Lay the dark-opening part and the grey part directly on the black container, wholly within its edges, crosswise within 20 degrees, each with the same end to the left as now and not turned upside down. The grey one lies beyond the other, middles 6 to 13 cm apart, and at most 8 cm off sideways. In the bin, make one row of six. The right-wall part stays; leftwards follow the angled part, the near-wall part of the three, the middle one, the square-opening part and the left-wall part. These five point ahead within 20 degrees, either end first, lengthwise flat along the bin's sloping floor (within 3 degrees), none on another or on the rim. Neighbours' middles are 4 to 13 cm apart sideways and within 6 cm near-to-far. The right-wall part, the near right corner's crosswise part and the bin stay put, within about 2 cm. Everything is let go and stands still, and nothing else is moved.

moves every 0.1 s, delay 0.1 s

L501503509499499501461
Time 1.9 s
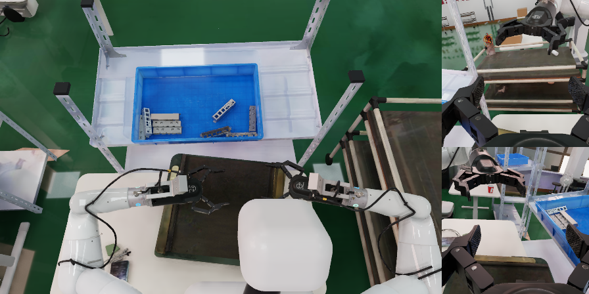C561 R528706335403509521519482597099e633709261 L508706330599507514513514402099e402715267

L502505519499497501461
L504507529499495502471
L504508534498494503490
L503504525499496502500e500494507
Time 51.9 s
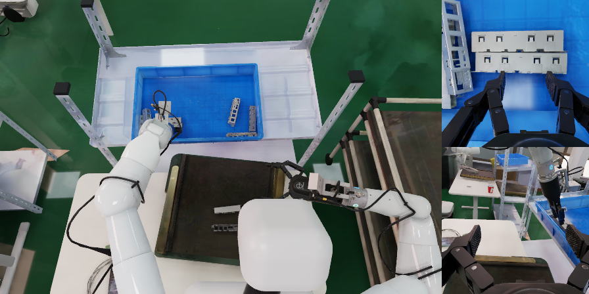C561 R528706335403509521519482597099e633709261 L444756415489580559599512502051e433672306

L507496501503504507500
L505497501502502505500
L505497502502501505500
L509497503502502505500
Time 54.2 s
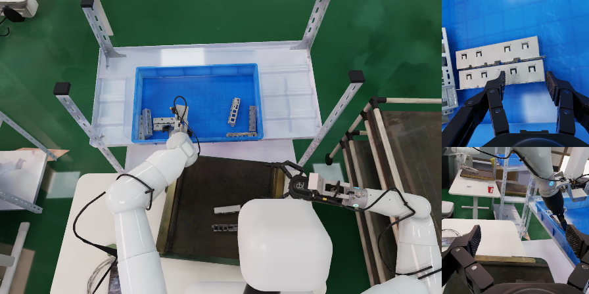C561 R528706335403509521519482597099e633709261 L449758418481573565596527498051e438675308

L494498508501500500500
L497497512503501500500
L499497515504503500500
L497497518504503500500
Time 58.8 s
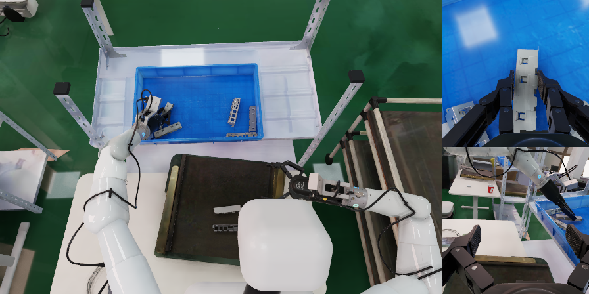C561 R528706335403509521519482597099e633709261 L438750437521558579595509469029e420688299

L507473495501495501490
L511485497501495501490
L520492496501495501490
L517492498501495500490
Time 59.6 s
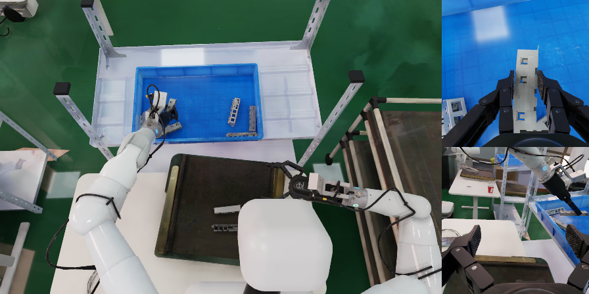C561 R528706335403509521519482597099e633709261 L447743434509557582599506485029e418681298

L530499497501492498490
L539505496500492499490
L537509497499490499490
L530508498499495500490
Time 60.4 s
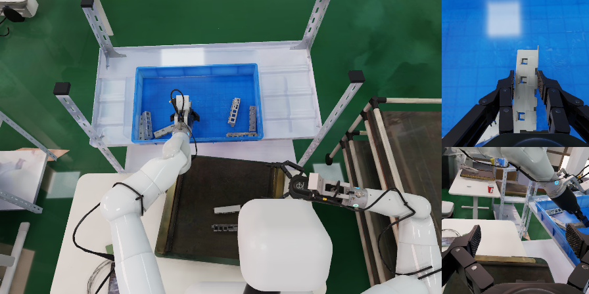C561 R528706335403509521519482597099e633709261 L461749434496556583600502503029e432686306

L504511501
L502509501
L501508502
L500509501
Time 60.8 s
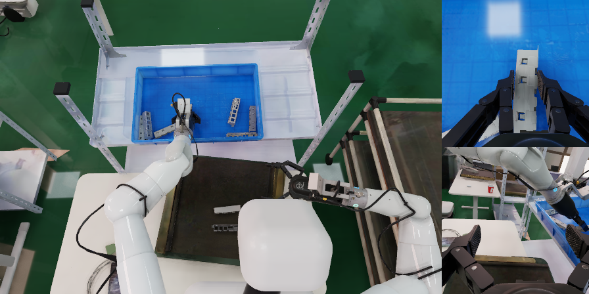C561 R528706335403509521519482597099e633709261 L462753434496556583600502503029e433689306

L500508501
L500508502
L501508501
L501505500
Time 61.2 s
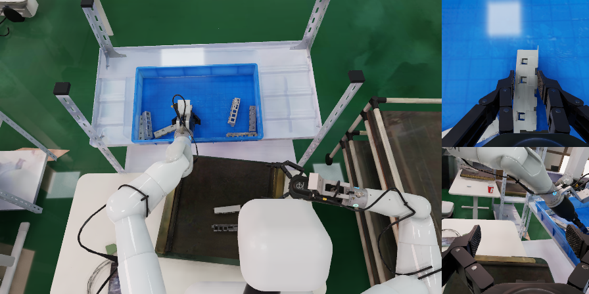C561 R528706335403509521519482597099e633709261 L462755435496556583600502503029e434691306

L501503500
hold
hold
hold
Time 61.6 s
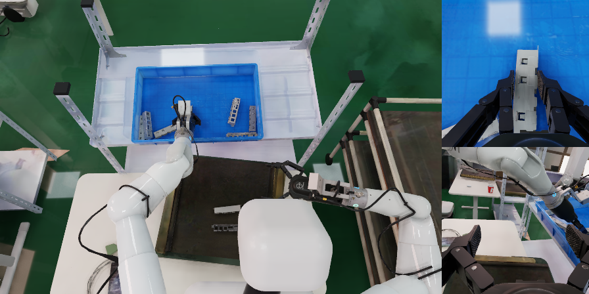C561 R528706335403509521519482597099e633709261 L462756435496556583600502503029e434691306

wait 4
L500500500500499500524
L500500500500499500524
L500500500499500500520
L499500500499500500506
hold
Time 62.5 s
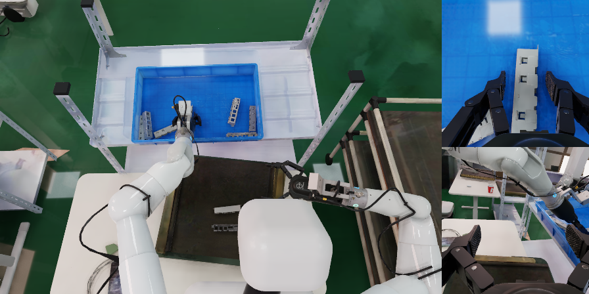C561 R528706335403509521519482597099e633709261 L462756435496557582600502504051e435691306

hold
hold
L500491497
L500483495
L495478491497500502500
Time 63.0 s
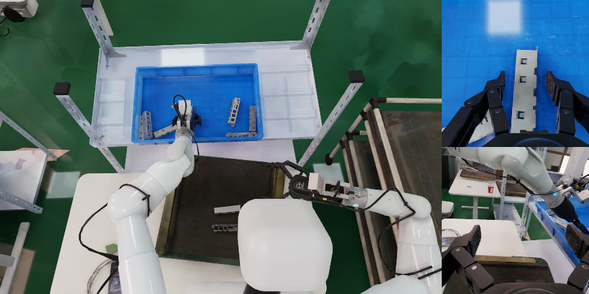C561 R528706335403509521519482597099e633709261 L462754434496557582600502503051e434688306

L490477487495499503500
L484480482492498504500
L480489477489498505500
L475494475487498506500
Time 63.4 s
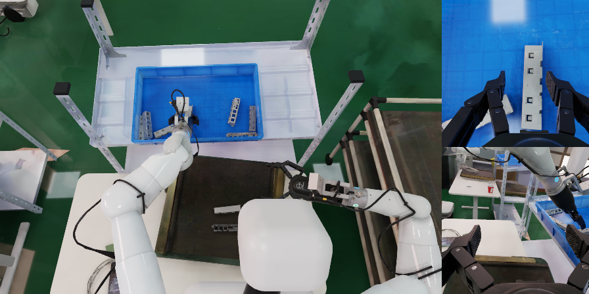C561 R528706335403509521519482597099e633709261 L457749426491567574600509504051e435679307

L477496476487498507500
L483496483490498505500
L489497486492498503500
L489498487493498503500
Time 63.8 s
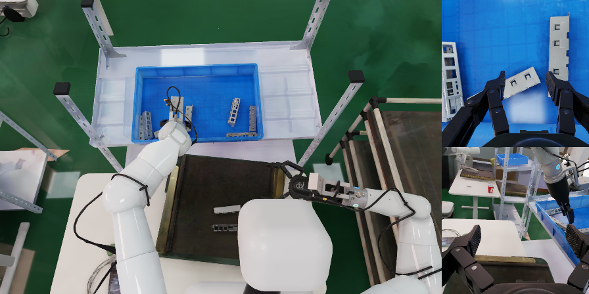C561 R528706335403509521519482597099e633709261 L449749417484577562598518503051e439671308

L491499488494499503500
L493499490495499502500
L494500492495499502500
L497499496
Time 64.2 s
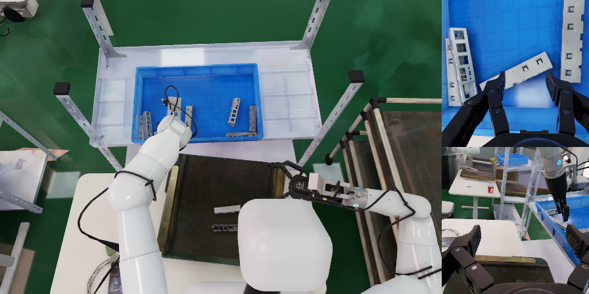C561 R528706335403509521519482597099e633709261 L445749413480581555598522503051e443668309

L499499496498500501500
L497500494497500501500
L495501493497499501500
L496500494497499501500
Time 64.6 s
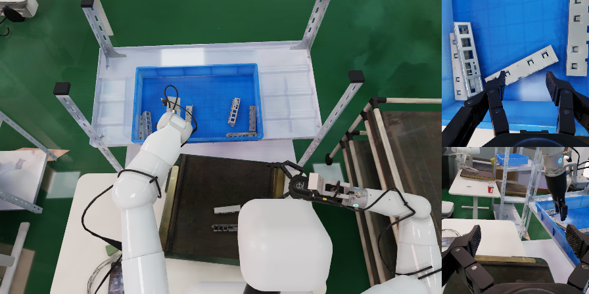C561 R528706335403509521519482597099e633709261 L444748411479582553597523503051e446667309

L497500495
L499500497
hold
hold
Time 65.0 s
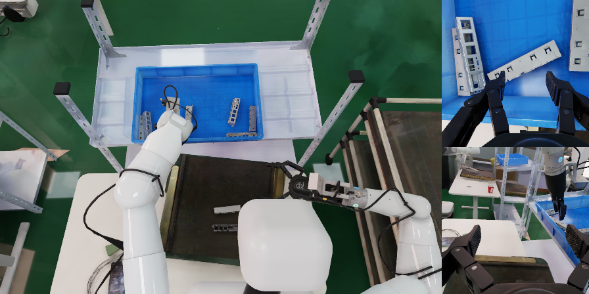C561 R528706335403509521519482597099e633709261 L443748410478583551597524502051e447667309

hold
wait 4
L499510503
L499520505500501501500
L498527506501502501500
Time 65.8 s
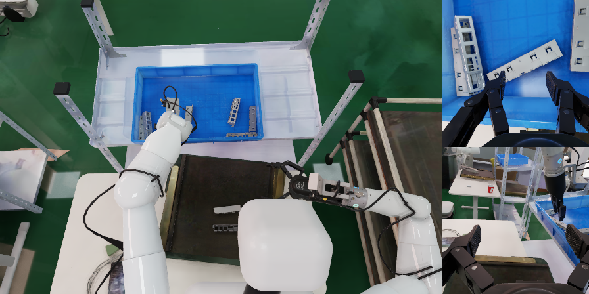C561 R528706335403509521519482597099e633709261 L442752411478583551597524502051e446669310

L499529506
L495517508502503501500
L493505511503504501500
L491497515506508501500
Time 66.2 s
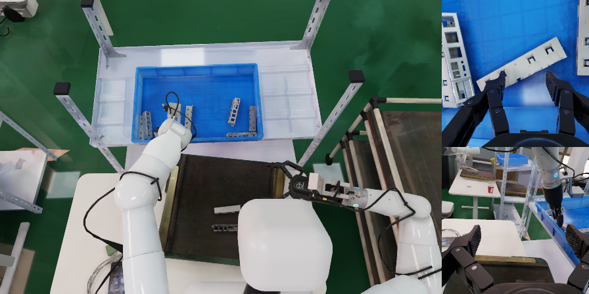C561 R528706335403509521519482597099e633709261 L442759415480581555597525499051e441674309

L490496517508512501500
L487498514509513501500
L485499511509513501500
L487499510509513500500
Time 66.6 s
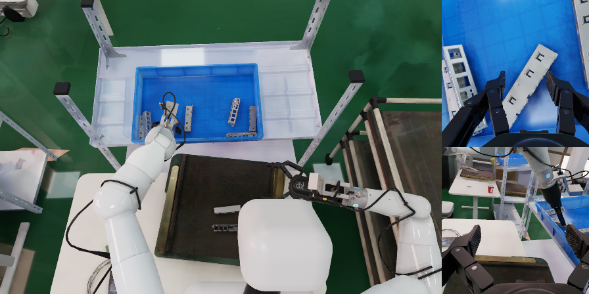C561 R528706335403509521519482597099e633709261 L440757421490573567594528483051e427679303

L486499509509512500500
L488500506506508500500
L491502505505507497500
L496500507505508494500
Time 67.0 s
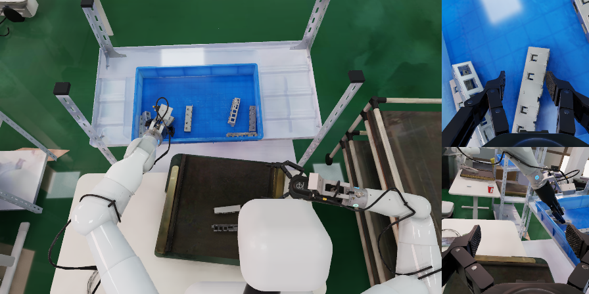C561 R528706335403509521519482597099e633709261 L438756425503566575591530471051e415684296

L490501504504504494500
L491502504503503490500
L498504505502507486500
L492504506502504485500
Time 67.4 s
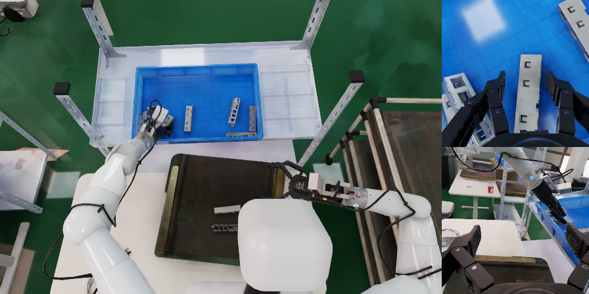C561 R528706335403509521519482597099e633709261 L438756427518561577590521462051e411689292

L494505505501503486500
L498507502500501491500
L502506500499499495500
L504502500
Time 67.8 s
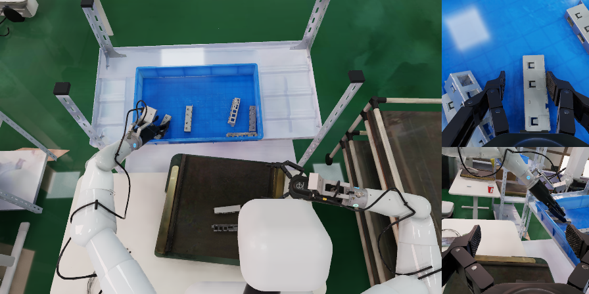C561 R528706335403509521519482597099e633709261 L436758428528558577591510460051e413693293

hold
hold
hold
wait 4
L500500500500500500460
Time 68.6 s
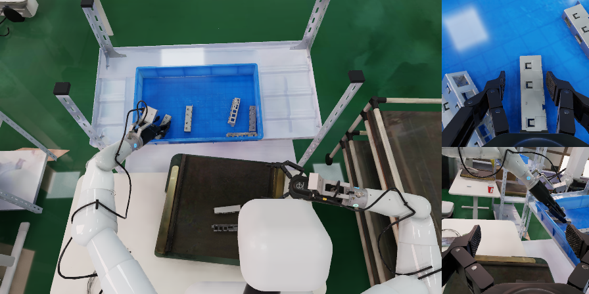C561 R528706335403509521519482597099e633709261 L436758428528558577591509460051e413694293

L500500500500500500460
L500500500500500500460
L500500500500500500472
L500500500500500500472
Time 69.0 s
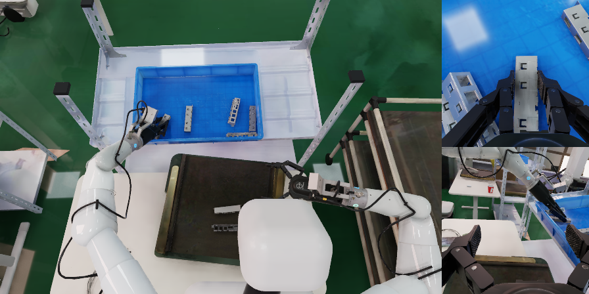C561 R528706335403509521519482597099e633709261 L436758428528557577591509460028e413694293

L500500500500500500472
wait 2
L500494499
L501488498
L510482500500498500490
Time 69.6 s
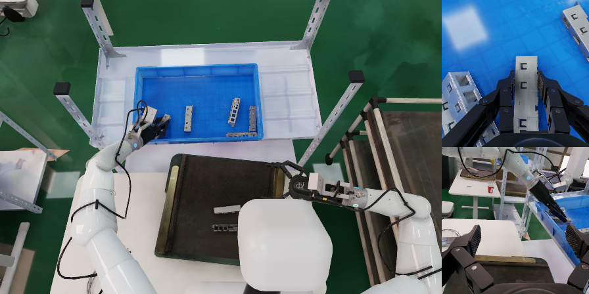C561 R528706335403509521519482597099e633709261 L437756427528558577591509460028e413693293

L518481502501496499490
L530484506502496500490
L532491508501494499490
L537492509501496500490
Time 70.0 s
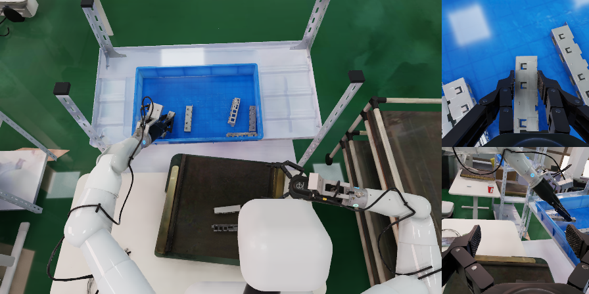C561 R528706335403509521519482597099e633709261 L445753429522558579595504470028e412689293

L541491510502496499490
L542492511501495498490
L539495508501497500490
L539496507501497499490
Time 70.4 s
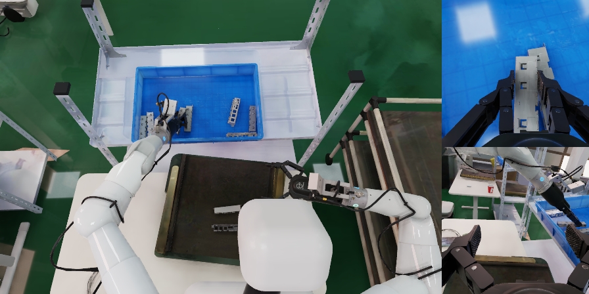C561 R528706335403509521519482597099e633709261 L459750433516556581598502479028e419687298

L539498507500495498490
L538499506500496498490
L540498507500496499490
L537500507500495498490
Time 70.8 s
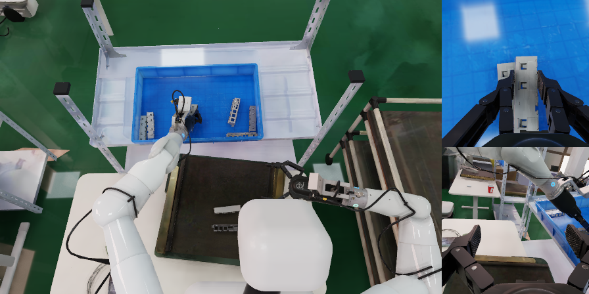C561 R528706335403509521519482597099e633709261 L471750436511556582599499488028e430688304

L537499507500496498490
L527500504500497499490
L520503504500497499490
L516506505
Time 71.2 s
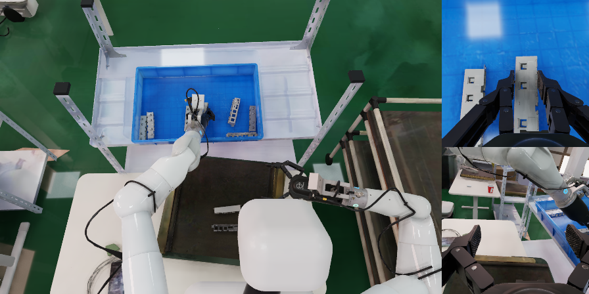C561 R528706335403509521519482597099e633709261 L481750438507556583600496494028e441689309

L514507504499498499490
L511505503
L510503502
L506504502501499500490
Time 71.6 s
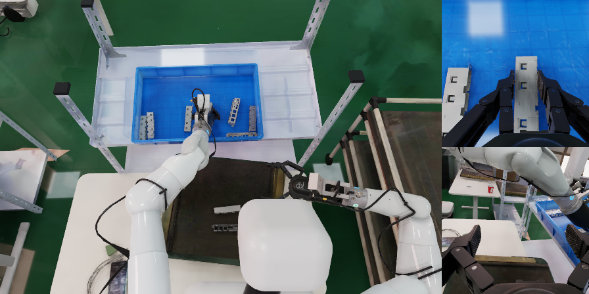C561 R528706335403509521519482597099e633709261 L485753439506557582600495496028e447690310

L503506502
L503509501
L501508502
L501504501
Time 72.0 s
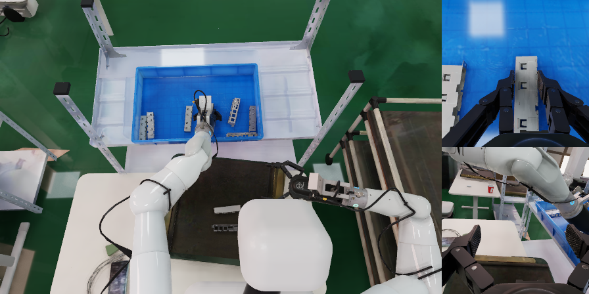C561 R528706335403509521519482597099e633709261 L486755440505556583600495497028e449691310

hold
hold
hold
L501501500500500500518
L501501500500500500518
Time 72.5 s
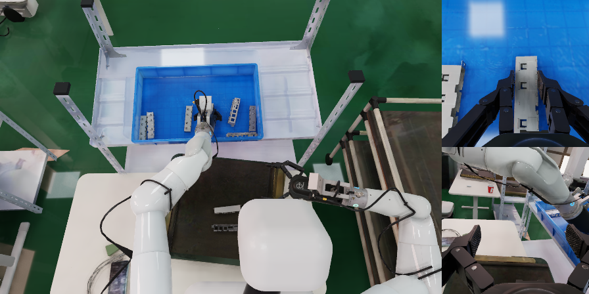C561 R528706335403509521519482597099e633709261 L486755440505556583600495497029e449692310

L500501500500500500516
L499499500500500500505
L499499501
hold
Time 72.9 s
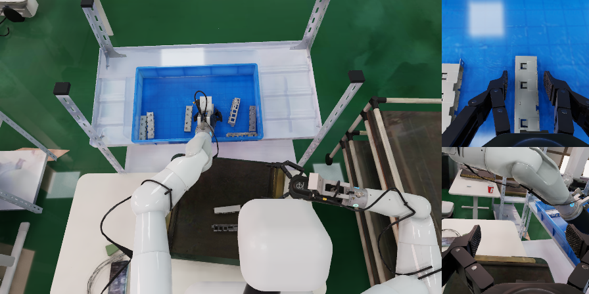C561 R528706335403509521519482597099e633709261 L486756440505556583600495497045e449692310

L499498501
hold
L499492499
L498486497
L492480496
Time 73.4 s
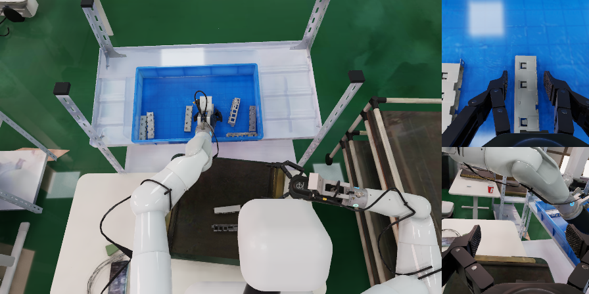C561 R528706335403509521519482597099e633709261 L487754439506556583600496496045e448690310

L487478495500499500500
L475480492499498501500
L468484490499497502500
L473489494499498502500
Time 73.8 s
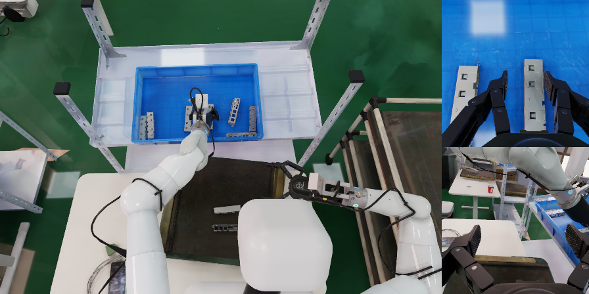C561 R528706335403509521519482597099e633709261 L479748435503557582600497498045e442686309

L473495493499498502500
L469497490499497502500
L463499489499497502500
L462499490499497502500
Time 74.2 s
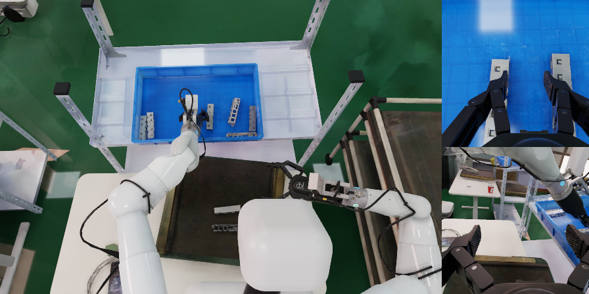C561 R528706335403509521519482597099e633709261 L468747432500559581600499501045e435684307

L461500489498497503500
L466500490498497502500
L467499491499497502500
L465499490499498503500
